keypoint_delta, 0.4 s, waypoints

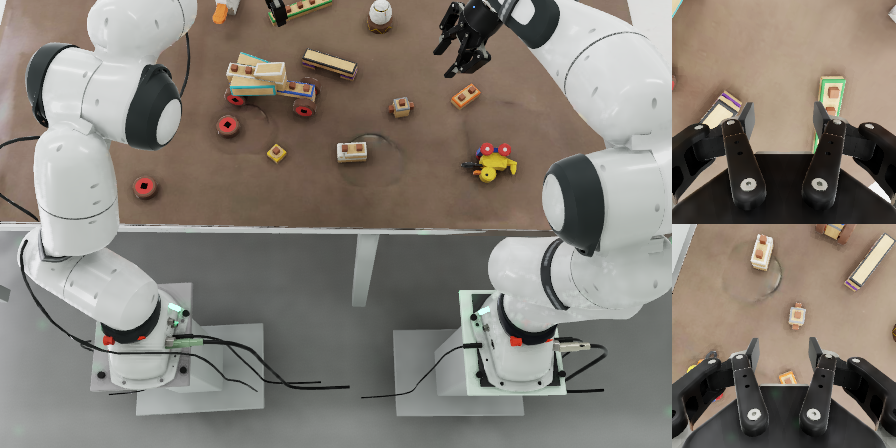R 216 961 723, -41 90 -13, -30 0 95, 55. L -137 1051 928, 12 99 5, -40 0 92, 58. Camera 1153, 0 93 36, 100 0 0

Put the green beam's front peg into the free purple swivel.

R499500500501501495498501503 L513526558522496510522496510
